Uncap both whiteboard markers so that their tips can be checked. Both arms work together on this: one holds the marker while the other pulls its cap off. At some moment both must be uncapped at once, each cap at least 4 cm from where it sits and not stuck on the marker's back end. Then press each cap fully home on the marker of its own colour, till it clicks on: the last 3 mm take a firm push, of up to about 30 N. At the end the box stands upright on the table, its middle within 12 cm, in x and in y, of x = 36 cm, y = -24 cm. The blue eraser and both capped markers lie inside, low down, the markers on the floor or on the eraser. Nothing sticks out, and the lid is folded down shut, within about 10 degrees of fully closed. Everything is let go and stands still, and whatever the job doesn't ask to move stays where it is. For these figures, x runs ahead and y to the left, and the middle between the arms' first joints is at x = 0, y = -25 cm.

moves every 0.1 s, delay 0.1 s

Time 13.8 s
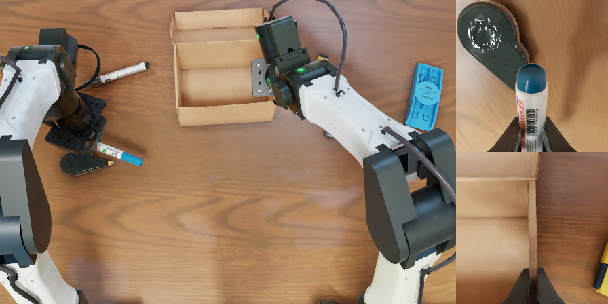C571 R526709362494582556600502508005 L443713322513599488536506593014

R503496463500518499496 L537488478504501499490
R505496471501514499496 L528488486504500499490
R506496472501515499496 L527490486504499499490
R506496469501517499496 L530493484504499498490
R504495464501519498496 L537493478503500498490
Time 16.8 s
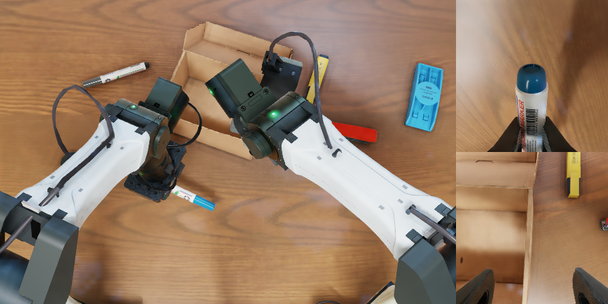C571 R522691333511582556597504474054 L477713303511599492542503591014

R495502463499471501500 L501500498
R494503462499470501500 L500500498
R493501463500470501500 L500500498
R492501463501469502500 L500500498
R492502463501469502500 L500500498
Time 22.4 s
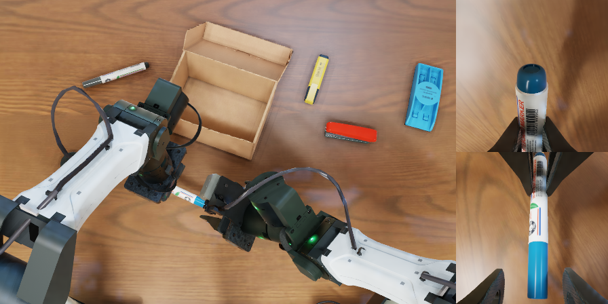C571 R495711293426561529537501593040 L478712303512599492542502591014

R498506505499503499500
R499505504499503499500
R500505504498503498500
R500505504499503498500
R500504505499503499500
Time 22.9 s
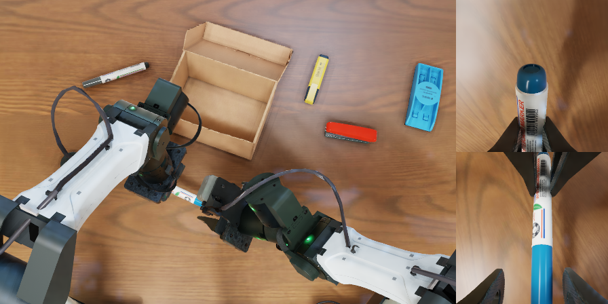C571 R494712293426561529537501593040 L478712303512599492542502591014

R500504505499503499500
R500504505499503499500
R501504505499503499500
R501503505499503499500
R501503505499503499500
R501503505499503499500
R501503505499503499500
R501503505499503498500
R501502505499503499500
R500501505
R499500504
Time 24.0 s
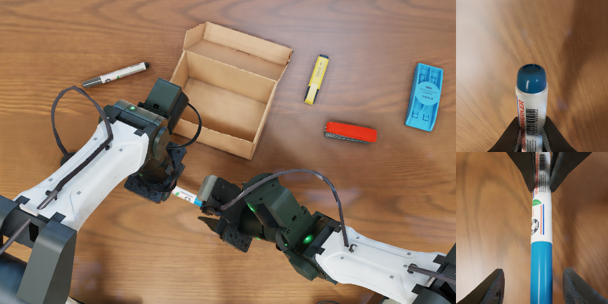C571 R494713294427562529538502593040 L478712303512599492542502591014

R499500504
R499499504
R499499504
R499499504
R499499504
R499499504
R499498504
R498497504
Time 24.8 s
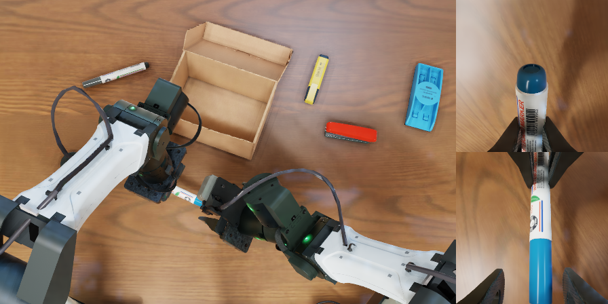C571 R494713294427563529538502592040 L478712303512599492542502591014

R498497503
R498496503
R498496503
R497496503
R497496503
R498496503501500501460
R498496503501500501460
R497496502501500501484
R497496501500499501486
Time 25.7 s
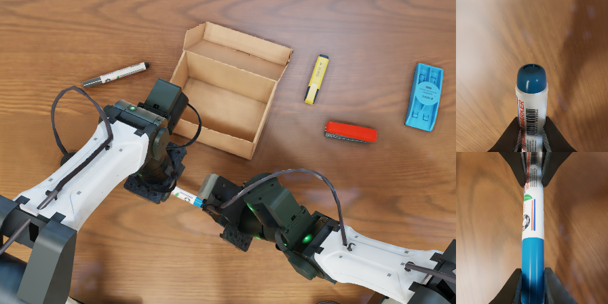C571 R495714294428563530540502592015 L477712302512599492543503590015

R497496501500500501486
R497496501501499501486
R499499500500499500490 L497501502501499501490
R501501498499499499490 L493501504502499503490
R504505495498499498490 L488501506503499506490
R506509493497499497490 L484501508504498508490
R510514491496499496490 L477501511505498511490
R513518489495500494490 L471501513506497514490
R516522486494500493490 L464501516508496518490
R519526484493500492490 L457501519509496521490
R521527484493500491490 L454501520510495523490
R522530482492500490490 L450500522511495525490
R522530482492500491490 L449501522510495524490
R522531482492500491490 L449501522510495524490
R520533484494500493490 L450506522509496521490
R516533487497500496490 L454510520507497517490
R505526494501500502490 L480518509500501501490
R499520499503500505490 L492525500494504493490
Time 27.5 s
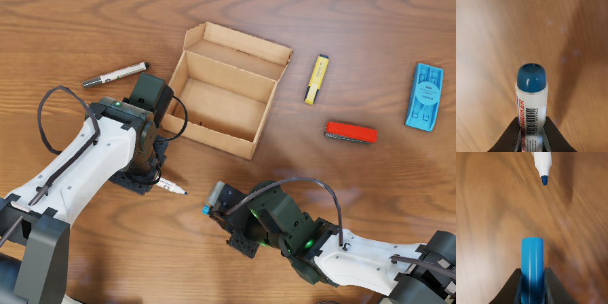C571 R498721293430565530541502591015 L467713309499600500538500593015

R504520496 L496523496492504492490
R507521493498500498490 L501524492492505492490
R505515494 L503523494493505492490
R505516495 L503523494493504493490
R507514494498500498490 L502519493493503495490
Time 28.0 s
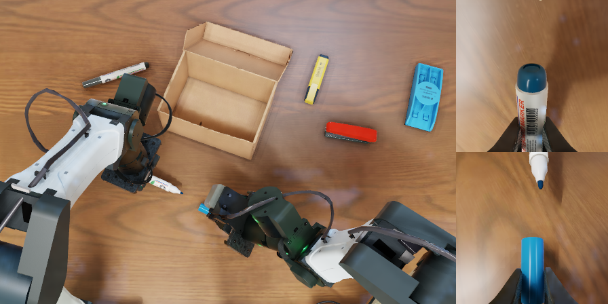C571 R496725294427560533542501591015 L465720310508600497540499592014

R506511494 L501516493495502496490
R506509494 L500516495496501497490
R506509495 L499517494496501498490
R506509495 L499517494495501499490
R506508495 L499516494495501500490
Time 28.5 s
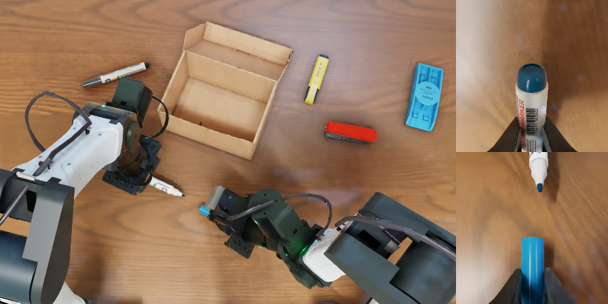C571 R497728294427560533542501591015 L466724309512599496542499591014

R505506494 L498516495496501500490
R505505494 L498513494496501500490
R506505495 L498511494496501500490
R506505495 L498510494496500500490
R505505495 L498510494496500500490
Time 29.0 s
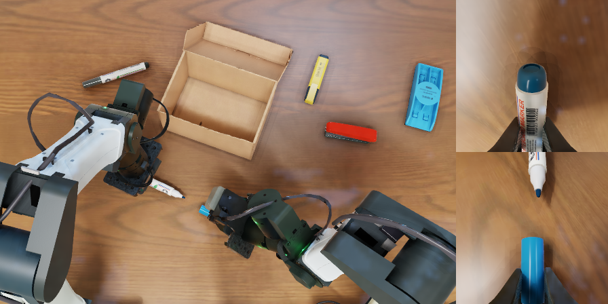C571 R497728294427561533542501591015 L466725309512599495542499591014

R505505495 L498510494496500500490
R505505495 L498509495496500500490
R505505495 L498509495496500500490
R505505495 L499507496
R505505495 L499506496
R505504496 L499506496
R504504496 L499506496
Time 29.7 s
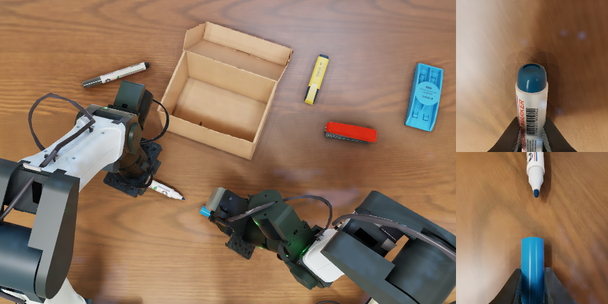C571 R497728293428561533542501591015 L466726309512599494542501591014

R503504497 L499505497
R503504497 L499505497
R503504497 L499504498
R503504497 L499503498
R503504497 L499503498
R503504497 L499503498
R503503497 L499503498
R503503498 L499503498
R503503498 L499503498
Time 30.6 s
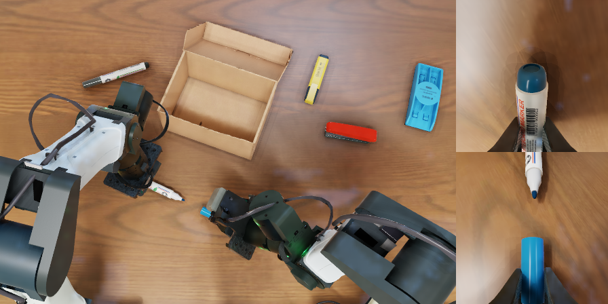C571 R497728293427561533542501591015 L466727308512599492542502591014

R503503498 L500502499
R503503497
R503503497
R503503498
R503503498
R503503498
R502503497
R502503497
R503503498
R503503498499499499538 L500500500500500500539
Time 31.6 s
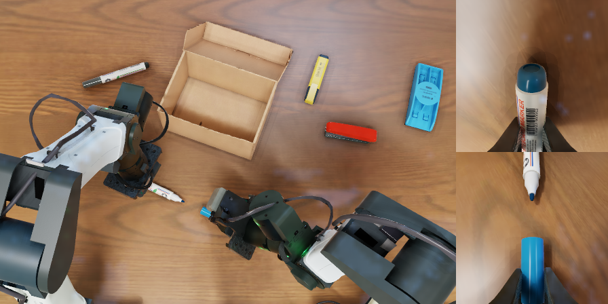C571 R497728293427561533542501591015 L466728308512599491542503591014

R503503498499499499538 L500500500500500500539
R502503497499499499527 L500500500500500500526
R501503497
R501503496
R502503497
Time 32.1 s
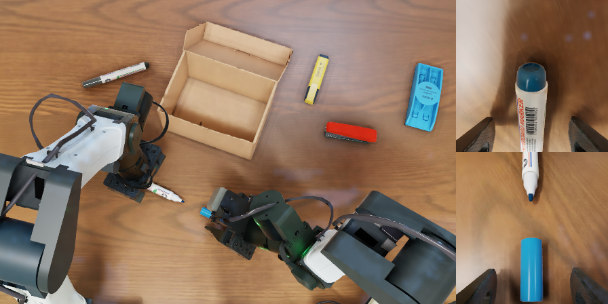C571 R497728293427560533542501591051 L466728308512599491542503591052

R502503497
R501494498 L500490501
R500485498 L501480502
R498469501 L501467506502502500500
R493456507502500502500 L503456515505503499500
R496446513504503504500 L502456524509508499500
R499439519506506506500 L501462527510513499500
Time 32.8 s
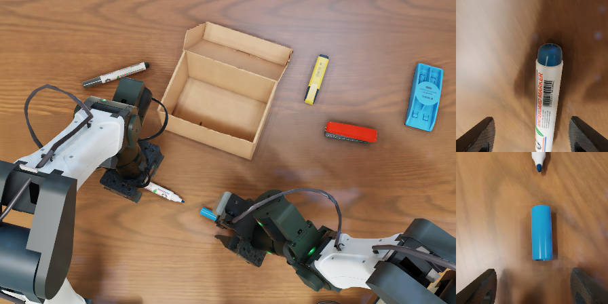C571 R503726289434570527542505590051 L465721306511598486544508590052

R512447519504510505500 L497472525508517500500
R521455519503513503500 L496479524508519501500
R522461518503513502500 L495484522507519501500
R523462518503514502500 L493488519505519502500
R526461519503514502500 L492490519505520503500
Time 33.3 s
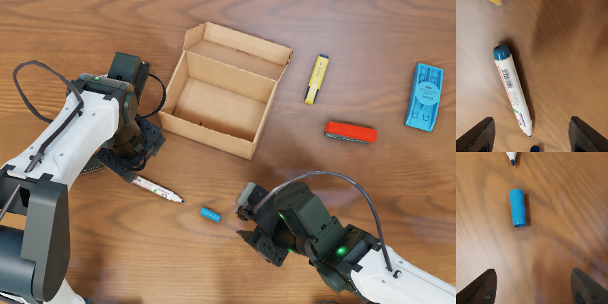C571 R514717289442576530554508584051 L465714314512599491560500580052

R526462519503514502500 L492491520505519504500
R527461519504513501500 L492490520505520504500
R529462518503513500500 L492490520505520504500
R528463517504512500500 L491490520505519504500
R528465522504512500500 L491490520505520504500
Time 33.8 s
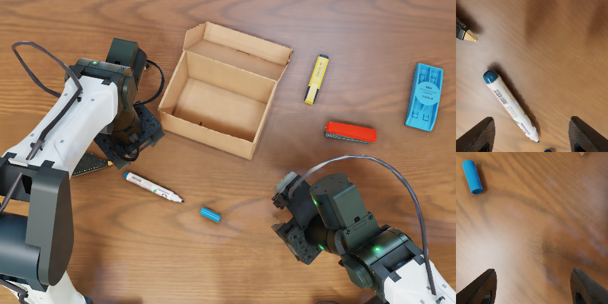C571 R531712290456583534571510569051 L463712319509599492577498564052

R531467525504512499500 L491490521505520504500
R527469526504510499500 L491490519505519504500
R525473530503508499500 L491490519505519504500
R524475534501507499500 L491491519504520504500
R525479535500507498500 L492492520504519504500
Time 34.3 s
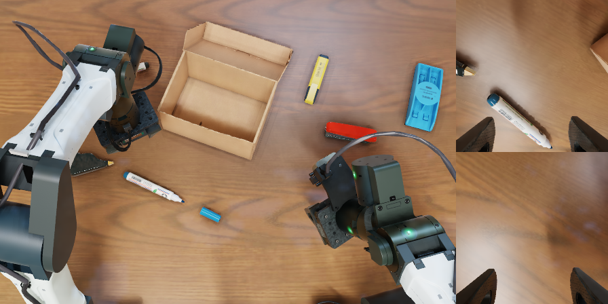C571 R546708296468587537585509551051 L461710325506600494590497544052

R525479538501507498500 L492493520504520504500
R526479539501508498500 L491493520503520505500
R527479540501509498500 L491492520503519505500
R529481541500509497500 L491493520503519505500
R531482541500510496500 L491493520503520505500
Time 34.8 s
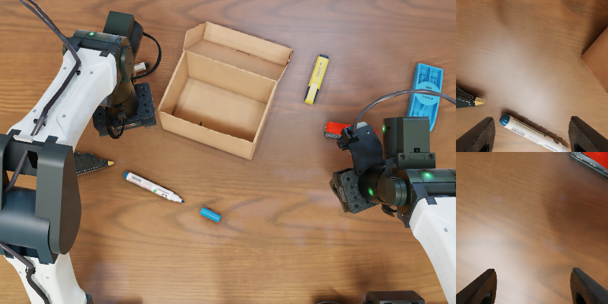C571 R556707306477592531592511537051 L460710331503600494597498524052

R532482541500510495500 L491493520503520505500
R534484541499511495500 L491493520503520505500
R535485542499512495500 L490493520503520505500
R535487541499513495500 L490493520503519505500
R536488541498513496512 L490493520503519505500
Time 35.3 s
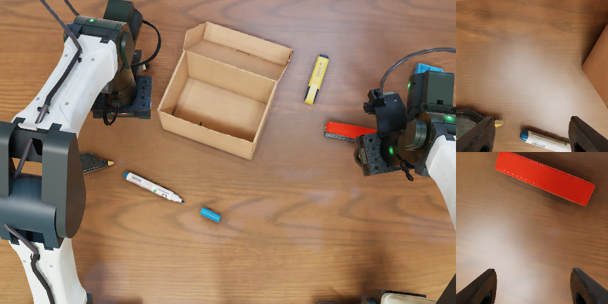C571 R570707319486596523598510520051 L458710338499600496600501498052

R537489541498514496512 L491493519503519504500
R537491542498514496506 L491493519502519504500
R537492541497514496509 L491493519502520505500
R538492541497514497509 L491493520503520505500
R539493541498514496505 L492493519503520505500
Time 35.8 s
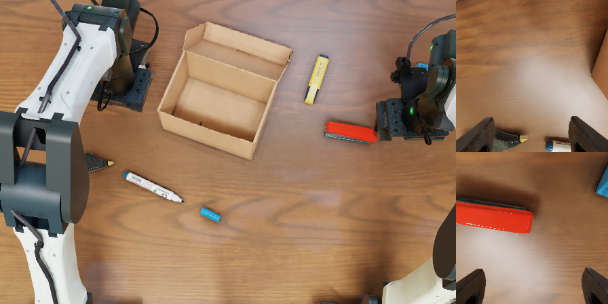C571 R582708331491599512600508502068 L456710344496600497597503475052

R539493541498515496509 L491493519502519505500
R538494540497515496509 L491494519502519505500
R538495540498514496505 L491495519502519505500
R538495539498514496506 L490496521501522505500
R537495538498514496506 L490497523500524506500
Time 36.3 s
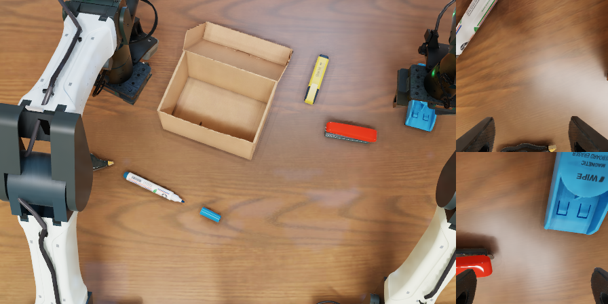C571 R595711344495600501598505483080 L454710350493600500588506453052

R528494529501510496500 L491496518501519505500
R518493520504506496500 L491497518500520506500
R509489511504503497500 L491496520500522506500
R507488511504501497500 L490498525500525506496
R507489510504501497500 L489500523500526506500
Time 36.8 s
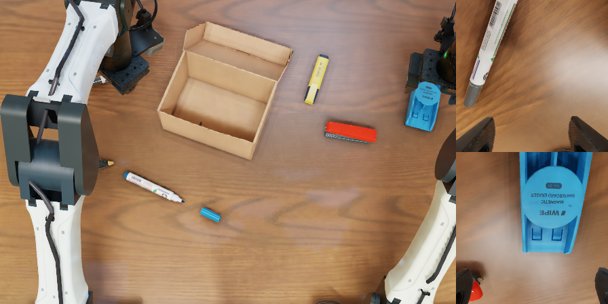C571 R602712350496600497596503474084 L452711357489599500573508432051

R506491510504501497500 L490498517500520505500
R506492510504501498500 L491496515500518505500
R506492510504500498500 L493495515501516505500
R506492510504500498500 L493496515501515505500
R506492510504500498500 L493497512500514505500
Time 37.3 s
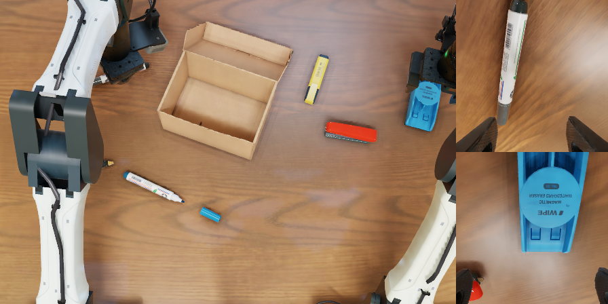C571 R602712350497600497596502473084 L450712363486599502554509416048

R506491510504500498500 L493497512500513504500
R506491510504500498500 L493497512501512504500
R505491510504500498500 L493497512501512504500
R505492509504500498500 L494496509501508504500
R506492509504500498500 L495495507501505503500
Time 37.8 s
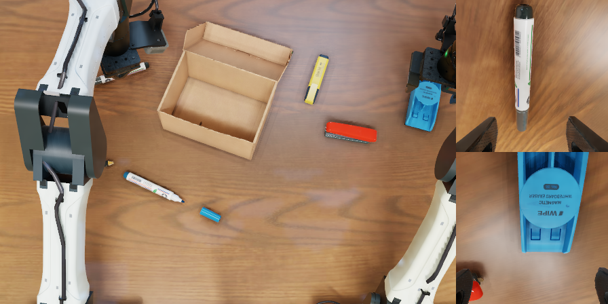C571 R602711350497600497596502473084 L450713366484599503541510409048

R505492509504500498500 L496495504501503502500
R505492509504500498500 L496495504
R505492509504500498500 L496495504
R505492509504500498500 L497495503
R505492509504500498500 L497495504
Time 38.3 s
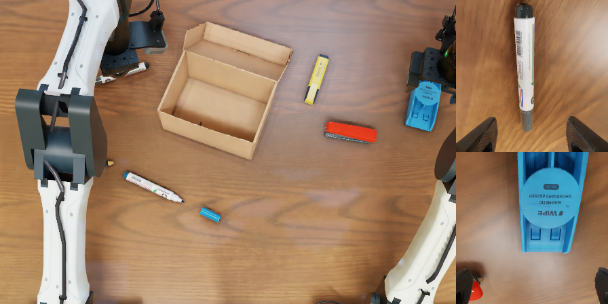C571 R602711350497600497596502473084 L449713367483599504536509407048

R505492508504500498500 L497495504
R504494505 L497495504
R503497503 L497495503
R503497503 L497495503
R502497503 L497495503
R502497503 L497495503
R502497503 L497495503
R502497503 L497495503
R502497503 L497495503
R502497503 L497495503
R502497503 L497495503
R502497502 L497495503
R502497502 L497495503
R502497502 L497495503
R502497502 L497495503
R502497502 L497495503
R502497502 L497495503
R502498501 L497495503
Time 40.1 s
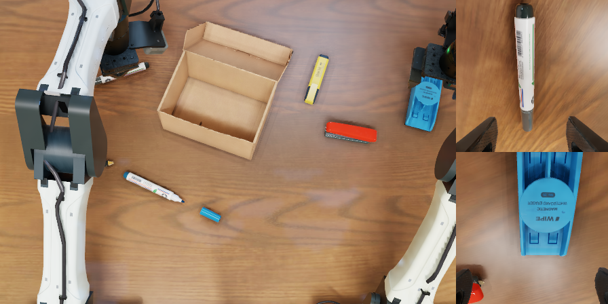C571 R603710352498600499596502473084 L449713367483599504536510407048

L497495503
L497495503
L497495503
L497495503
R503506502 L499502505501499502495
R505513503 L501510507501500501495
R508521503499501500500 L503520510501500500495
R508530501497501501500 L505526512
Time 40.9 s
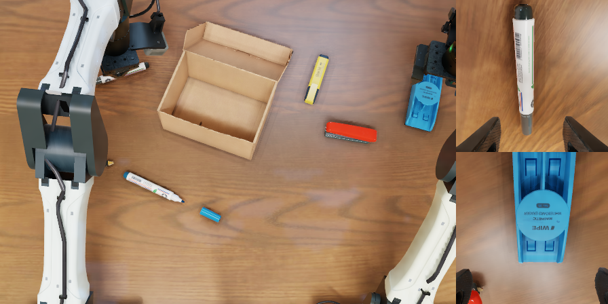C571 R605710354499600503596502472084 L449716368483599503536509407043

R506531498496501501500 L506526510
R503526497496500501500 L506524508
R500522495497500501500 L504518506
R498525494496499502500 L503515502
R497528491495499502500 L502513498498500501500
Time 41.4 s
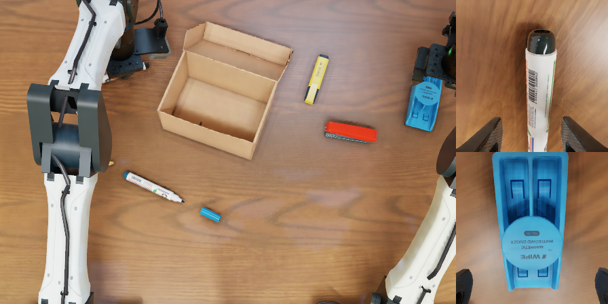C571 R608717357500600504596501471084 L449725371484599505536511407042

R496529489494499502500 L502511496496500501500
R495528488494499502500 L502507498496500501500
R495525489495499502500 L503506500
R495521489495499502500 L503506500
R495520489495499502500 L503507499498500500500
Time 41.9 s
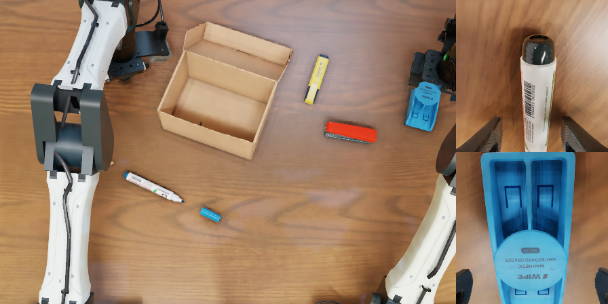C571 R608722357500600504596501471084 L449728371483599502536508407041

R495521489495499502500 L503507499
R495523489495499502500 L503507499497500500500
R495522489494499503500 L503508499497500501500
R495519489494499503500 L503507499
R495516489495499502500 L503507499
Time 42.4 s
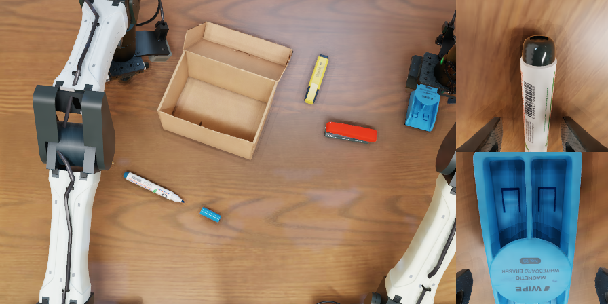C571 R608725357500600504596501471084 L449728371483599501536507407041

R495512490496499502500 L503507499
R495511490496499502500 L503507499
R496510490496499502500 L502507499
R495510491496499502500 L502507499
R495510491496499502500 L502507498
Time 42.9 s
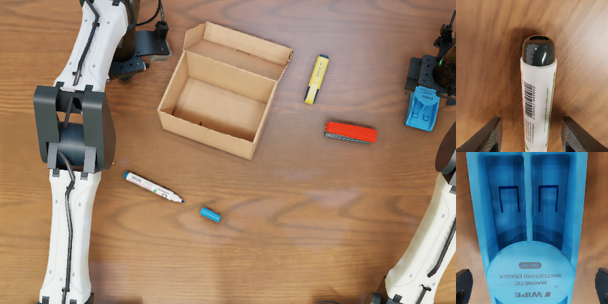C571 R608726356500600503596501471084 L449728371483599500536507407041

R495510491496499502500 L502507498
R496510491496499502500 L502507498
R495510491496499502500 L502507498
R496510491496499502500 L502507498
R496510491496499502500 L502507498
R496510491496499502500 L502507498
R496510491496499502500 L502507498
R496509491496499502500 L502507498
R496508493497499502500 L502507498
R498505496 L502507498
R498504497 L502507498
R498503497 L502507498
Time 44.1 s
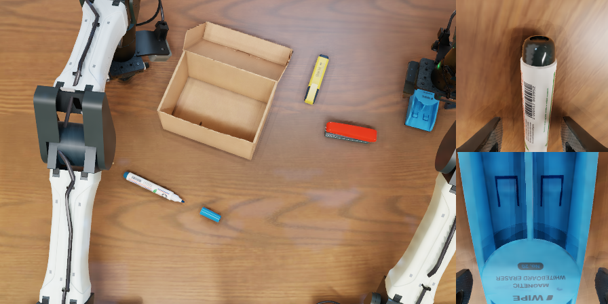C571 R607728355499600501596501471084 L449728371483599500536506407041

R498503497 L502507498
R498503497 L502507498
R498503497 L502507498
R498503497 L502507498
R497503497 L502507498
R497503498 L502507498
R497503497 L502507498
R498502498 L502507498
R498502498499500501460 L502507498498500500460
R498502498499500501460 L502507498498500500460
R498502499499500501465 L502506499499500500483
R498502499499500501477 L502506499499500500486
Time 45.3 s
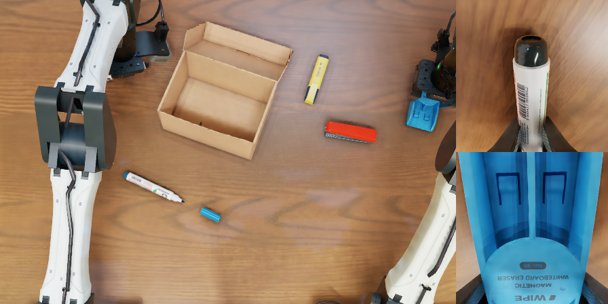C571 R607728354499600501596501471053 L449728370483599499536506407015

R498502499500500500477 L502506499499500500486
R498502499500500500477 L502506499499500500486
R498492499 L502496500501500500490
R499481500 L502486502503500500490
R500465503 L501473502506499500490
R502451511 L501460503509498499490
R496447513506496499490 L502455497510492498490
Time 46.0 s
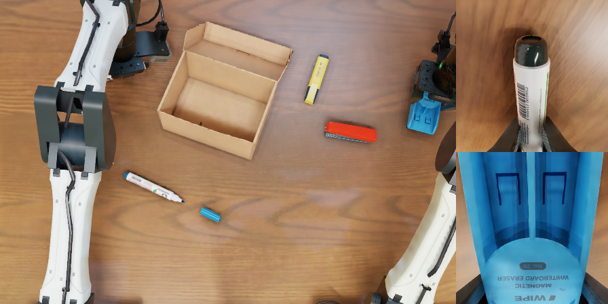C571 R606724352497600495596501471053 L449728370483599500536506407015

R487451508506492499490 L504449494511487497490
R487464505506492499490 L504452497511488497490
R477460504508489498490 L506459495510486497490
R467456500510485499490 L507467489508484496490
R463458496509484499490 L508470486507483495490
